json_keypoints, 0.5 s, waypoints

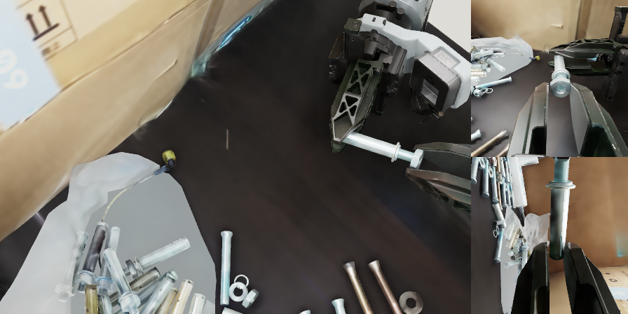R 271 -130 101, 89 45 -1, 8 -13 99, 10. L 242 -64 111, 40 -90 -17, -91 -41 3, 16. Camera 503 12 562, -29 -35 -89, -77 64 0
{"right": {"points": [163.8, -183.6, 101.8, 269.8, -127.6, 85.8, 272.1, -131.6, 115.5]}, "left": {"points": [194.0, 43.9, 131.2, 225.1, -71.7, 111.6, 258.3, -56.9, 110.7]}}

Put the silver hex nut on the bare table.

{"right": {"points": [163.7, -183.9, 101.8, 270.7, -129.8, 90.5, 272.3, -132.5, 110.2]}, "left": {"points": [192.1, 46.5, 132.8, 229.1, -66.7, 113.9, 249.8, -57.5, 113.0]}}
